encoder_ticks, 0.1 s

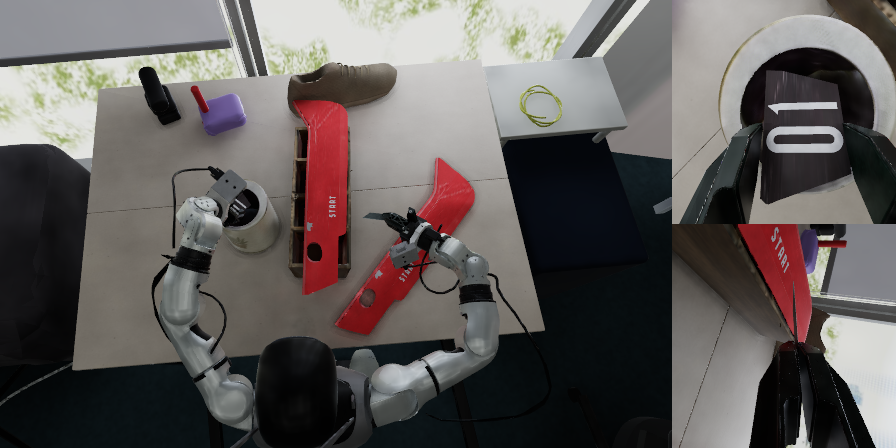R joints -52 -76 42 25 -6 -49 21, 371 -172 176, 63 67 -39, 27 28 92, 2. L joints -110 51 -82 41 -45 61 -52, 413 174 186, 45 -19 -87, -65 -74 -17, 48. Camera 47 -48 1059, 34 -1 -94, -5 -100 -1
1453,1185,2527,2328,1984,1493,2281,2,791,2626,1112,2514,1534,2737,1455,48

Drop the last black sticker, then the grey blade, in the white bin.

1453,1185,2527,2328,1984,1493,2281,0,791,2626,1112,2514,1534,2737,1455,40
